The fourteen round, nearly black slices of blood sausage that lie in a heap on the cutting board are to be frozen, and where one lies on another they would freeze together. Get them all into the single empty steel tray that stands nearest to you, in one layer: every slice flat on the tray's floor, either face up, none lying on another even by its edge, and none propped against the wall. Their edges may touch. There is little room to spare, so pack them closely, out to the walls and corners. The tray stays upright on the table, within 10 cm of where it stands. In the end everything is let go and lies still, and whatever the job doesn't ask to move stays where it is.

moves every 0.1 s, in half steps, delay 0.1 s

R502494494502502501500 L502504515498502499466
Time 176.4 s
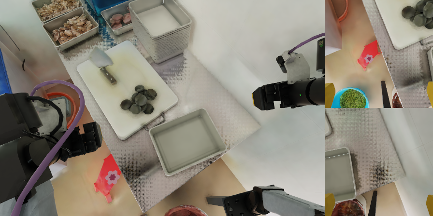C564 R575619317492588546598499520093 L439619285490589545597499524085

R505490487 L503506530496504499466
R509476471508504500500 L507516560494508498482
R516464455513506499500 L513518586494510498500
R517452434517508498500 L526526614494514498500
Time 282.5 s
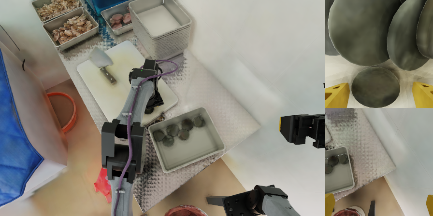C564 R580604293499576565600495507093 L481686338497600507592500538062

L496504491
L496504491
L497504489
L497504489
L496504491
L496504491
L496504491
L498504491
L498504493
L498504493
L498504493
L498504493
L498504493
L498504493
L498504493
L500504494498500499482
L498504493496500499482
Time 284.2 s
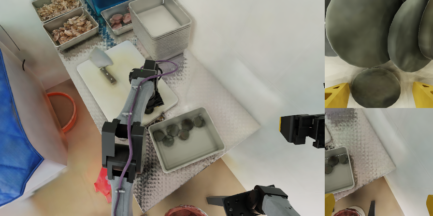C564 R580604293499576565600495507093 L481686338497600507592500538052

L500504494496498499489
L500504494498500499495
L499504496498500499495
L499504496
L500464500506498500506
L500424506517498498500
L502390509526498496500
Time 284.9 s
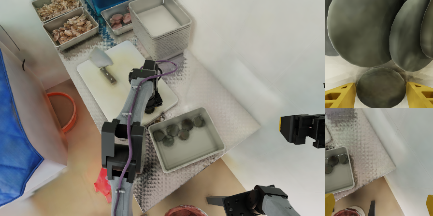C564 R580604293499576565600495507093 L481686337497600507592500538049

L503356513534498495500
L519338513537500493500
L538344506536500491500
L579402490517502490500
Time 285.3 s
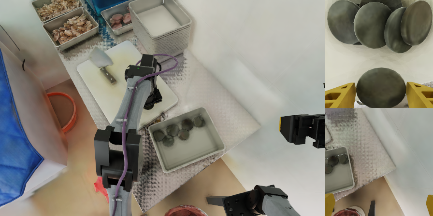C564 R580604293499576565600495507093 L481671338499598518592494538049

L617452479503504488500
L661470459495506488500
L682474444491506485500
L679480431487502486500
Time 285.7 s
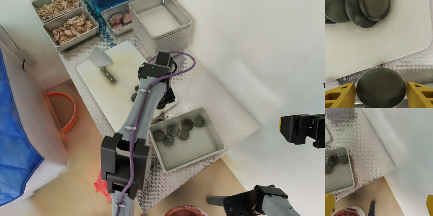C564 R580604293499576565600495507093 L504667331504599516595492531049

L668484420483498487500
L645484418482496491500
L629484416484494492500
L602504427485494494500
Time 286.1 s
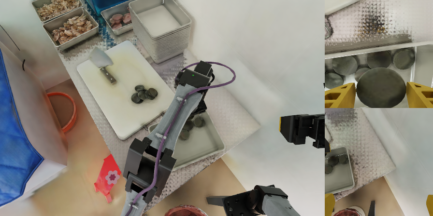C564 R580604293499576565600495507093 L526667320507599508596491527049

L582524441486492496500
L550554466490492499500
L530582481491490502500
L516588494496492501500
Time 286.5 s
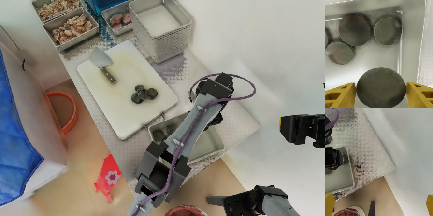C564 R580604293499576565600495507093 L533677310504600498596496529049

L519576507501494496500
L523548514506494493500
L527528517508494492500
L527510515508496492500
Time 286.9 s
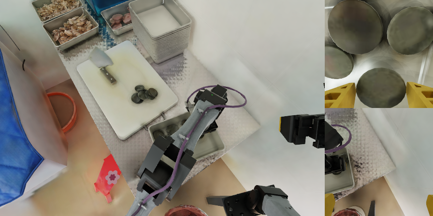C564 R580604293499576565600495507093 L533686310503600497595498530049

L524504512508496494500
L520500509505496495500
L519498507503496495500
L517498506503496495500
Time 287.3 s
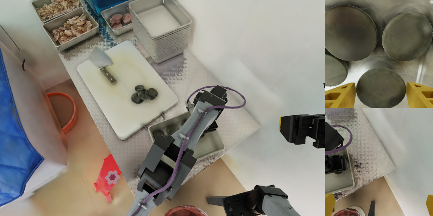C564 R580604293499576565600495507093 L533687310504600498595496530049

L517498505503496495500
L515498504
L514498502
L510498501
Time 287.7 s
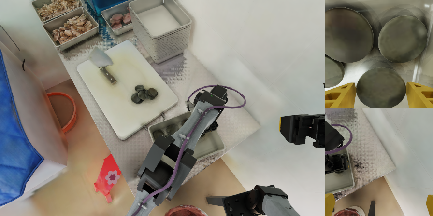C564 R580604293499576565600495507093 L535687311506600500595494532049

L506498500
L504496501
L501496502
L501496502
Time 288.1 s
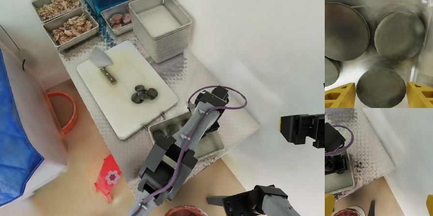C564 R580604293499576565600495507093 L535687311506600500595494532049

L501494502
L501496502
L501496502
L501496502
L501496502
L501496502
L501496502
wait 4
L498508499499500502500
L497516497497500503500
L497520497495500505500
L497524495495500505500
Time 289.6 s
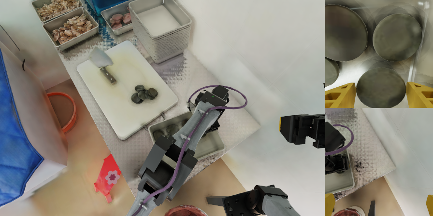C564 R580604293499576565600495507093 L535687311506600500595494532049

L495520495495500505500
L494514492
L495508495
L495506495
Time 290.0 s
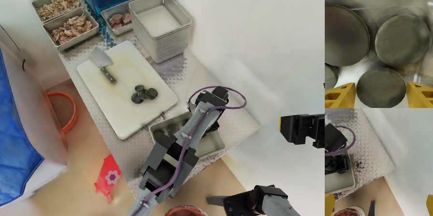C564 R580604293499576565600495507093 L536689311506600498595495532049

L495508495
L493508494
L494508492
L496506493
L495504495
L495504495
L496502493
L497500495
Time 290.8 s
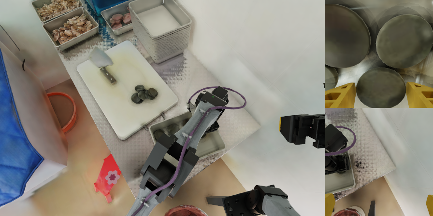C564 R580604293499576565600495507093 L535689311505600498595496532049

L497500495
L497500495
hold
hold
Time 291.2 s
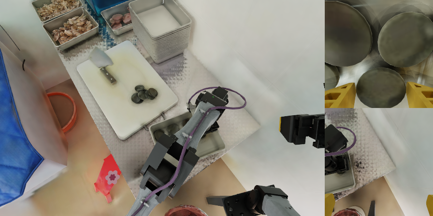C564 R580604293499576565600495507093 L535690311505600498595496532049

L497500505502498499500
L495500513
L494500521505496495500
L492500529508494494500
L494498531510494494500
L493498535510494492500
L494498531510494494500
L497498526508496494500
L498498522507498496500
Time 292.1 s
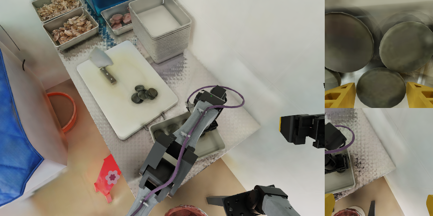C564 R580604293499576565600495507093 L534690313506600499594495533049

L501498521507498496500
L499498520507498496500
L501498521507498496500
L499498518507498496500
L498500514505498497500
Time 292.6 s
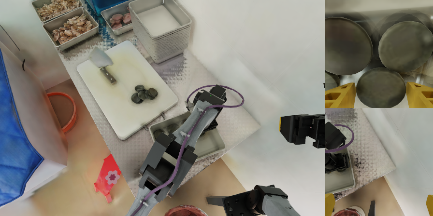C564 R580604293499576565600495507093 L534690314507600501594493534049

L498500508
L501496504
L502496501
hold
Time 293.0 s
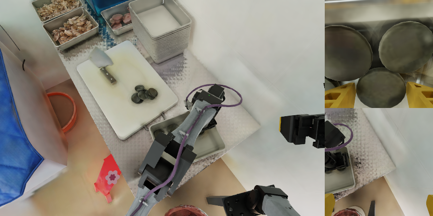C564 R580604293499576565600495507093 L534690315507600501594493534049

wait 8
L500498500500500500514
hold
hold
L499498502501500498491
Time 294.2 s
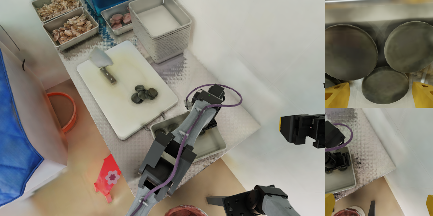C564 R580604293499576565600495507093 L534690315507600501594493534060

L499498502501500498490
L502498501501500498494
hold
hold
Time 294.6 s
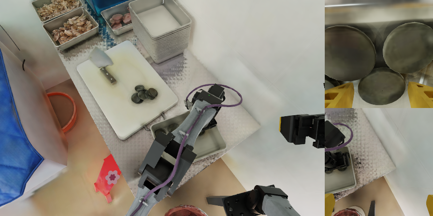C564 R580604293499576565600495507093 L534690315507600501594492534052

hold
L503456503508500494500
L508414510518500488500
L511378515525500484500
L512354518530500479500
L503364519529502483509
